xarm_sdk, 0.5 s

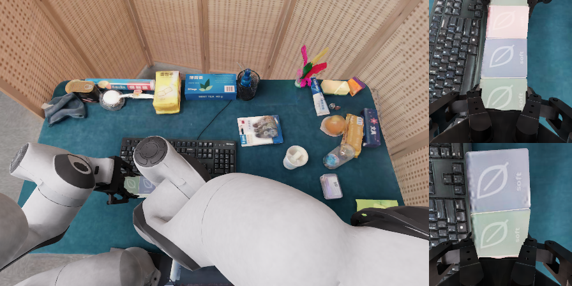R 270 137 101, -1 -1 -100, -99 -11 1, 48. L 254 273 105, 6 -46 -89, -99 -12 0, 50. Camera 128 -7 856, 38 5 -92, 12 -99 -1
right.set_servo_cartesian([270.0, 137.1, 101.2, 179.7, -0.3, -83.6])
right.set_gripper_position(481)
left.set_servo_cartesian([254.1, 272.5, 104.8, 180.0, -27.4, -82.9])
left.set_gripper_position(496)

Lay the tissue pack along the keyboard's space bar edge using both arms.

right.set_servo_cartesian([269.8, 137.2, 64.6, 179.6, -0.3, -83.5])
right.set_gripper_position(86)
left.set_servo_cartesian([253.1, 272.5, 69.9, 180.0, -27.4, -82.9])
left.set_gripper_position(94)
